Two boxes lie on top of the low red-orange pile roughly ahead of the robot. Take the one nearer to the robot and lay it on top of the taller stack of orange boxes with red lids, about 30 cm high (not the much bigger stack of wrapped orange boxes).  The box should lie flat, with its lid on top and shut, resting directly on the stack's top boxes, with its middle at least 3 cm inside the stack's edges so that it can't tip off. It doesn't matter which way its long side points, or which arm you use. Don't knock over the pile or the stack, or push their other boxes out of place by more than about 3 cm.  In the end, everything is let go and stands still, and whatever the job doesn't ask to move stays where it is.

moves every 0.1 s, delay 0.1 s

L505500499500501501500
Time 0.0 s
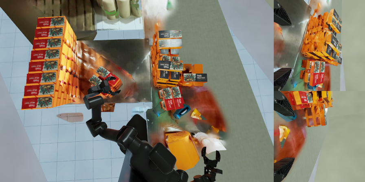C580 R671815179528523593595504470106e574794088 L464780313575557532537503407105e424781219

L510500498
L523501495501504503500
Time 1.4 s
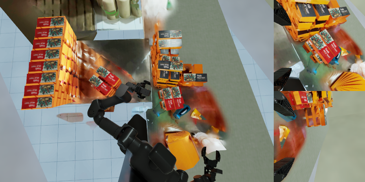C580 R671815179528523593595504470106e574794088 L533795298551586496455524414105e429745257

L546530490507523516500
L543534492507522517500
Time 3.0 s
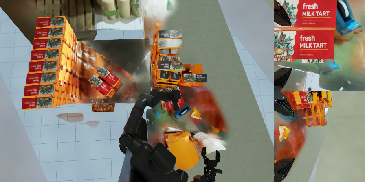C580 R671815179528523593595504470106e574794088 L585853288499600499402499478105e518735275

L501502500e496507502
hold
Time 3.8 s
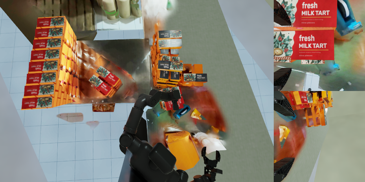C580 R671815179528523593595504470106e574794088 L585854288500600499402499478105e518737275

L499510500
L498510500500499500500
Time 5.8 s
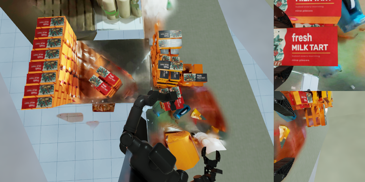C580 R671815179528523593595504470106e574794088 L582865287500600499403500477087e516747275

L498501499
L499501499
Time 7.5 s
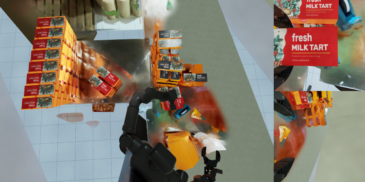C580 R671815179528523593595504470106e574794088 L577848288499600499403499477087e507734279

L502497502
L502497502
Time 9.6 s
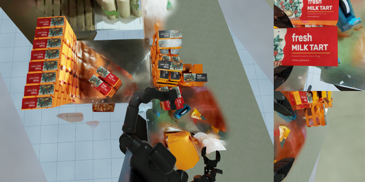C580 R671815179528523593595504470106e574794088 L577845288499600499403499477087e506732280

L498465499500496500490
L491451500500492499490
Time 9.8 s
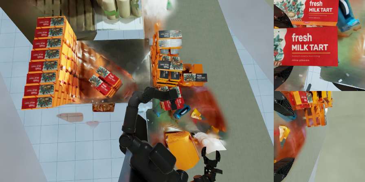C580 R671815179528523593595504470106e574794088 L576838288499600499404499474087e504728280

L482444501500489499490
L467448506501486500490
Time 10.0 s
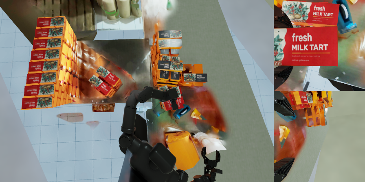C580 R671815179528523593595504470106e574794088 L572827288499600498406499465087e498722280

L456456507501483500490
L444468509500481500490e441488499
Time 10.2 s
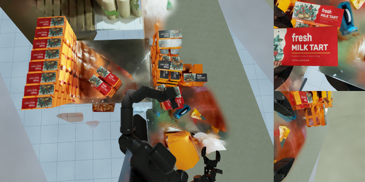C580 R671815179528523593595504470106e574794088 L563818290499600499412499453087e487717280

L440476511500480499490e437496497
L439484513500479499490
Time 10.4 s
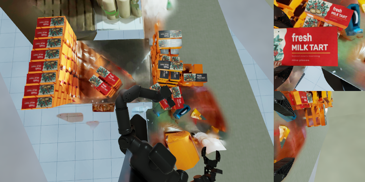C580 R671815179528523593595504470106e574794088 L551813293500600499420499440087e475715280

L438488513500478500490
L437492514500476500490
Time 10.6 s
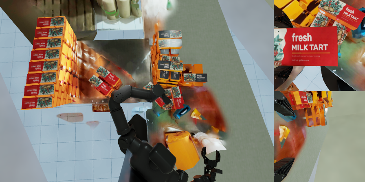C580 R671815179528523593595504470106e574794088 L537810296500600499431499428087e463716277

L437493514500476500490
L437495516500475500490
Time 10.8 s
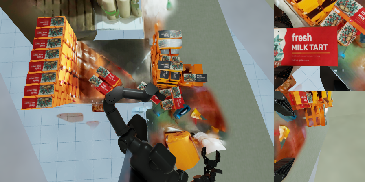C580 R671815179528523593595504470106e574794088 L524808299500600499445499417087e451719274

L438497516500474500490
L439499516500474499490
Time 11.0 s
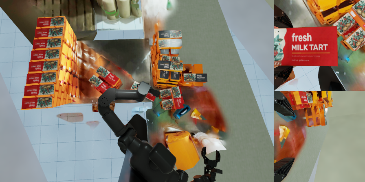C580 R671815179528523593595504470106e574794088 L510807303500600499462499407087e441725269

L439500516500475499490
L440502516499475499490
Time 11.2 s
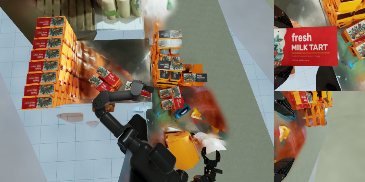C580 R671815179528523593595504470106e574794088 L497807307500600500480500402087e433736264

L440503516499474499490
L437504518500474499490
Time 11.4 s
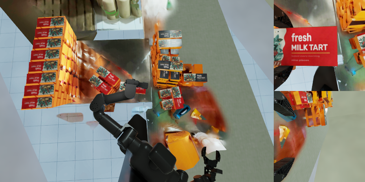C580 R671815179528523593595504470106e574794088 L485807310501600499498499400087e428747258

L437504519500475500490
L436504519500476500490e486501482
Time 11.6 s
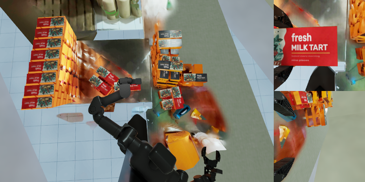C580 R671815179528523593595504470106e574794088 L469808315502600499520499402087e424751252

L436503520500477500490e489496486
L435504521500479501490
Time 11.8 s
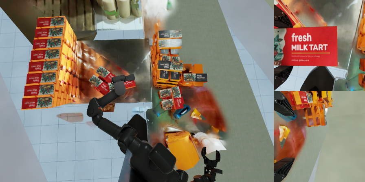C580 R671815179528523593595504470106e574794088 L459808318502600499533499405087e422752250

L435506521500481501490
L437507521501482501490
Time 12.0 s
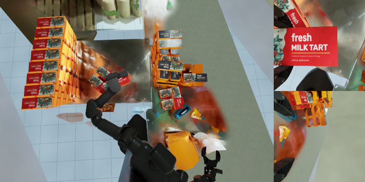C580 R671815179528523593595504470106e574794088 L446809322502600499545498411087e422752248

L439507521501484500490e499490501
L447509519500488500490e500487505
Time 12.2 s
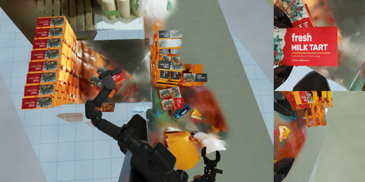C580 R671815179528523593595504470106e574794088 L433811327503600500555498417087e421751248

L451509517500491502490
L464513512500496501490
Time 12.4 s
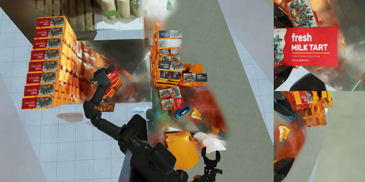C580 R671815179528523593595504470106e574794088 L423813330502600500561499421087e422749249

L474515509
L487513505
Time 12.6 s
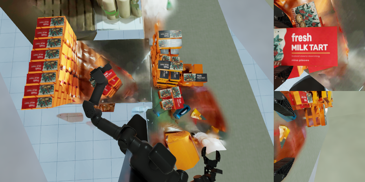C580 R671815179528523593595504470106e574794088 L418816332502600500562499421087e422749250

L494510502
L499505501
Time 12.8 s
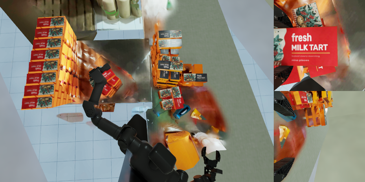C580 R671815179528523593595504470106e574794088 L416818333502600500562499421087e422749251

hold
hold
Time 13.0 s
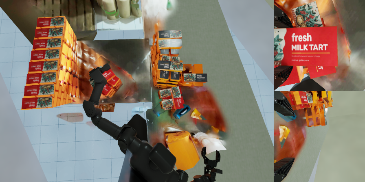C580 R671815179528523593595504470106e574794088 L416819333502600500562499421087e423749251

hold
L500502501
L500503501
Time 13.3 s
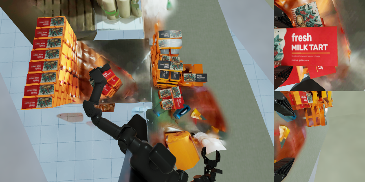C580 R671815179528523593595504470106e574794088 L416819333502600500562499421087e423749251

L500504500
L500504500
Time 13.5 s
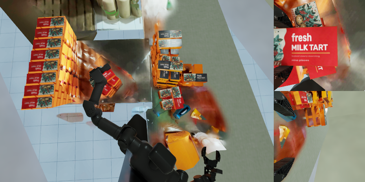C580 R671815179528523593595504470106e574794088 L416820333502600500562499421087e423749251

L500504500
L499504500
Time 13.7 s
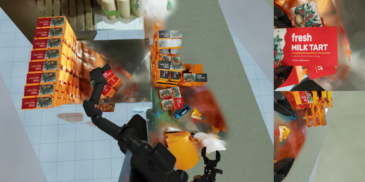C580 R671815179528523593595504470106e574794088 L416820333502600500562499421087e423749251

L499504500
L500504500
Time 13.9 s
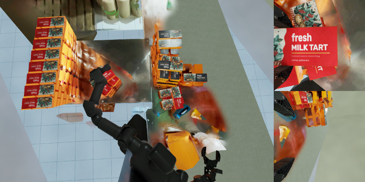C580 R671815179528523593595504470106e574794088 L416821333502600500562499421087e423749251

L500504500
L500504500
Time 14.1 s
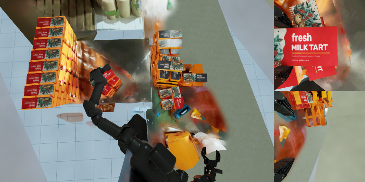C580 R671815179528523593595504470106e574794088 L416822333502600500562499421087e423750251

L499504500
L499504500
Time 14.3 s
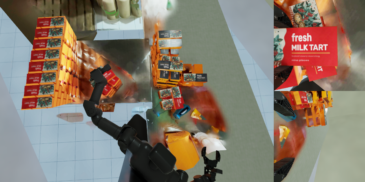C580 R671815179528523593595504470106e574794088 L416823333502600500562499421087e423750251

L500504500
L500504500
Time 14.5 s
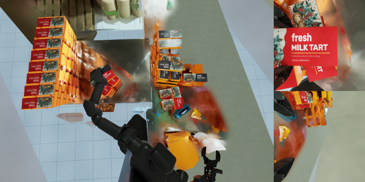C580 R671815179528523593595504470106e574794088 L416824333502600500562499421087e423750251

L500503500
L500504500
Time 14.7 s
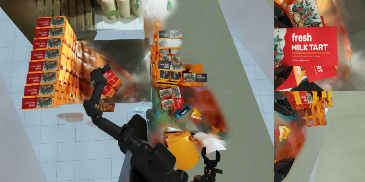C580 R671815179528523593595504470106e574794088 L416824333501600500562499421087e423750251

L500505500
L500500500
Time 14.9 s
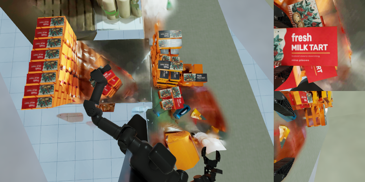C580 R671815179528523593595504470106e574794088 L416824333502600501562499421087e423750251

L500500500
hold
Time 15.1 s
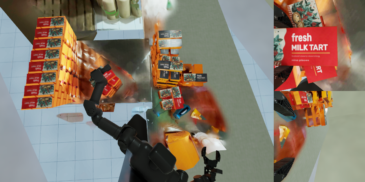C580 R671815179528523593595504470106e574794088 L416824333501600500562499421087e423750252

hold
L500501500500500500519
L500501500500500500519
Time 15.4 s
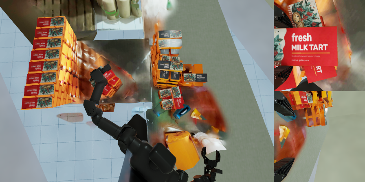C580 R671815179528523593595504470106e574794088 L416824333502600501562499421089e423750252

L500501499500500500516
L499501499500500500508
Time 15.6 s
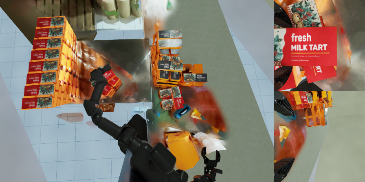C580 R671815179528523593595504470106e574794088 L417824333502600501562499421104e423750252

hold
hold
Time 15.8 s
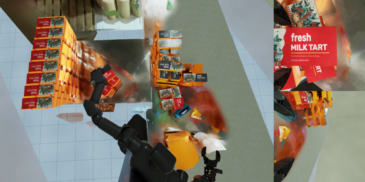C580 R671815179528523593595504470106e574794088 L417824333502600501561500421106e423750252

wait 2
L499496499
L500491499
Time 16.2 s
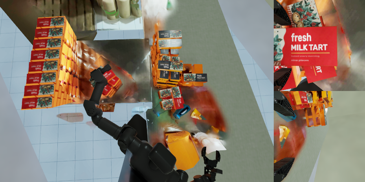C580 R671815179528523593595504470106e574794088 L416824333501600501562500421106e423750251

L502480498
L502471497
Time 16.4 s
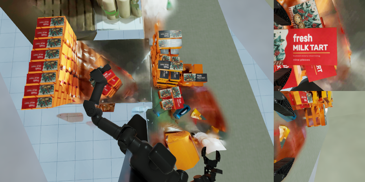C580 R671815179528523593595504470106e574794088 L416820333501600500562499421106e423749251

L503467496505500502500
L504467494508500504500
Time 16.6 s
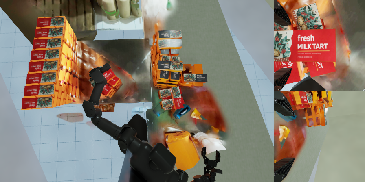C580 R671815179528523593595504470106e574794088 L416813332499600503562503421106e421750249

L508472491508500503500
L508475491508500503500
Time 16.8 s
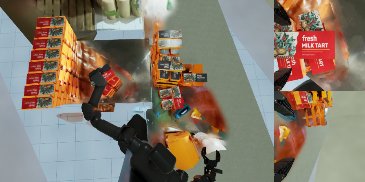C580 R671815179528523593595504470106e574794088 L417807331497599509562510422106e419751245

L506484491504501502500e491491487
L505490494502501501500e494487493
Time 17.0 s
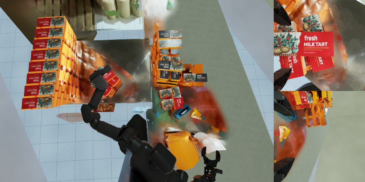C580 R671815179528523593595504470106e574794088 L419803329496599513562513422106e417750242

L501495497
hold
